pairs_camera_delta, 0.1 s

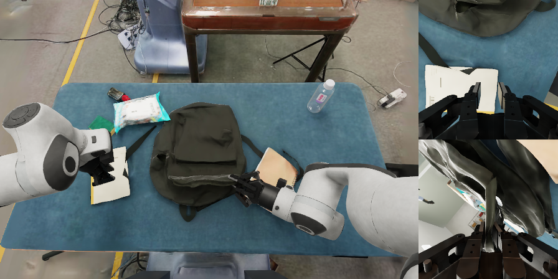R 82 141 765, -83 -31 48, -20 94 26, 11. L -317 106 708, 11 47 88, 31 82 -48, 26. Camera 855, -2 -40 -91

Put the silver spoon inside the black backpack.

R: position x=+3 y=-1 z=+8 rotation rx=+5.3 ry=+1.3 rz=+2.7 grip=-11 | L: position x=-22 y=+4 z=+10 rotation rx=-5.4 ry=-3.1 rz=-14.4 grip=-1
